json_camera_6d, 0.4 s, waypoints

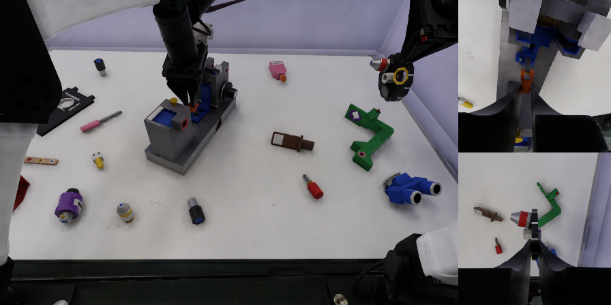R 315 -173 466, -4 10 99, 100 -3 4, 9. L -87 -120 591, 8 45 89, 98 12 -15, 13. Camera 483, 3 -65 -76
{"right": {"position": [0.315, -0.173, 0.466], "rotation": [-0.032, -0.994, 0.101, 0.999, -0.028, 0.042], "gripper": 0.009}, "left": {"position": [-0.087, -0.120, 0.591], "rotation": [0.175, -0.885, 0.431, 0.981, 0.120, -0.153], "gripper": 0.013}}

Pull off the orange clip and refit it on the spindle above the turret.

{"right": {"position": [0.315, -0.173, 0.466], "rotation": [-0.032, -0.994, 0.101, 0.999, -0.028, 0.041], "gripper": 0.000}, "left": {"position": [-0.087, -0.120, 0.591], "rotation": [0.177, -0.883, 0.434, 0.981, 0.124, -0.147], "gripper": 0.000}}
